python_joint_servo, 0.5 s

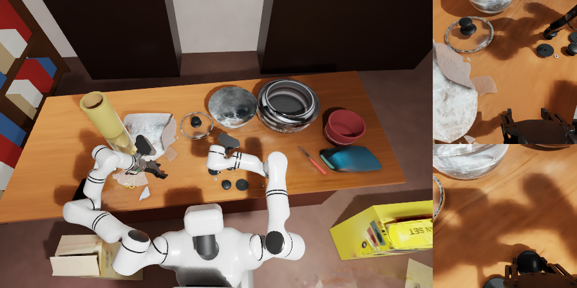R joints 87 89 -129 -79 -113 -101 285, 407 -95 29, 31 -18 -93, -51 -86 0, 46. L joints -39 -65 79 97 90 105 -164, 359 221 102, 24 -35 -90, -82 -58 0, 61. Camera -109 -41 1102, 51 1 -86, -3 -100 -2
right.servo_j([1.522, 1.553, -2.259, -1.377, -1.972, -1.761, 4.976])
right.gripper.move(0.046)
left.servo_j([-0.689, -1.135, 1.382, 1.688, 1.571, 1.825, -2.860])
left.gripper.move(0.061)

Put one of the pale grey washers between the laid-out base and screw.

right.servo_j([1.519, 1.558, -2.262, -1.375, -1.975, -1.756, 4.971])
right.gripper.move(0.062)
left.gripper.move(0.062)
